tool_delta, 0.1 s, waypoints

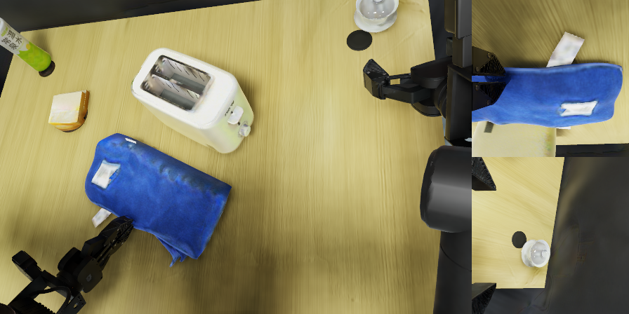R 148 498 318, -15 60 79, 98 2 18, 108. L -431 674 91, 32 57 76, 23 -82 52, 9. Camera 712, -24 92 31, 97 25 0

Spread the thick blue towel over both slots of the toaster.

L500505497500500500491
